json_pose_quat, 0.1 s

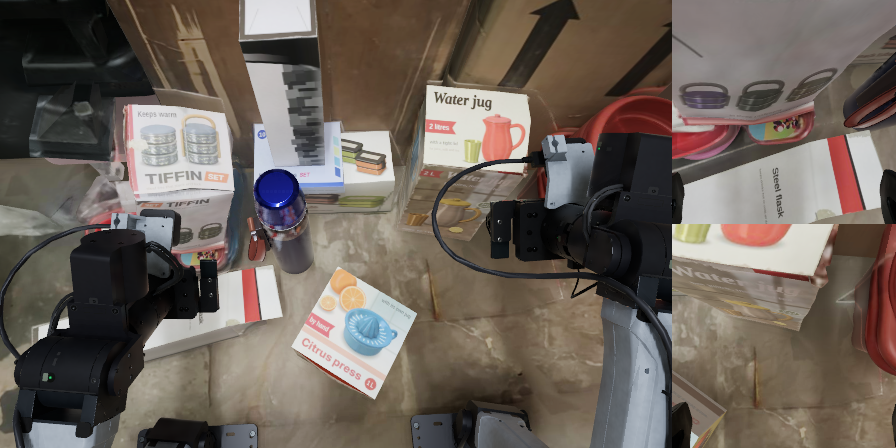R 272 -263 316, 49 1 -87, 3 -100 0, 98. L 248 207 256, 61 -3 -80, -6 -100 -1, 98. Camera 71 -3 870, 35 -2 -94, -5 -100 0
{"right": {"position": [0.272, -0.263, 0.316], "rotation": [0.004, -0.968, -0.012, -0.252], "gripper": 0.098}, "left": {"position": [0.248, 0.207, 0.256], "rotation": [0.004, 0.947, -0.031, 0.320], "gripper": 0.098}}

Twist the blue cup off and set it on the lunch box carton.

{"right": {"position": [0.272, -0.240, 0.318], "rotation": [0.010, -0.966, -0.035, -0.256]}, "left": {"position": [0.257, 0.180, 0.250], "rotation": [-0.003, 0.909, 0.005, 0.416]}}
